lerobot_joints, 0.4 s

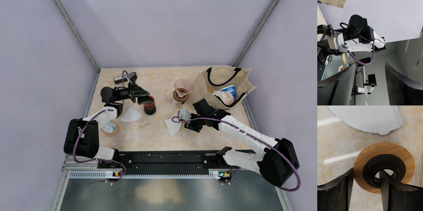R joints 33 67 42 -38 -15 -41, 197 -148 77, 20 46 -86, 97 -23 11, 42. L joints -9 85 42 71 73 -112, 266 92 305, 11 -98 14, -9 13 99, 50. Camera -106 20 854, 50 3 -87, 1 -100 -3
{"right_j1.pos": 33.4, "right_j2.pos": 67.0, "right_j3.pos": 41.6, "right_j4.pos": -37.7, "right_j5.pos": -15.4, "right_j6.pos": -41.5, "right_grip.pos": 49, "left_j1.pos": -9.3, "left_j2.pos": 84.9, "left_j3.pos": 42.0, "left_j4.pos": 70.9, "left_j5.pos": 73.2, "left_j6.pos": -111.7, "left_grip.pos": 57}

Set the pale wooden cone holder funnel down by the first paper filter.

{"right_j1.pos": 34.9, "right_j2.pos": 59.0, "right_j3.pos": 39.9, "right_j4.pos": -22.3, "right_j5.pos": -25.2, "right_j6.pos": -43.5, "right_grip.pos": 0, "left_j1.pos": -13.6, "left_j2.pos": 84.2, "left_j3.pos": 45.3, "left_j4.pos": 64.1, "left_j5.pos": 71.5, "left_j6.pos": -109.0, "left_grip.pos": 58}
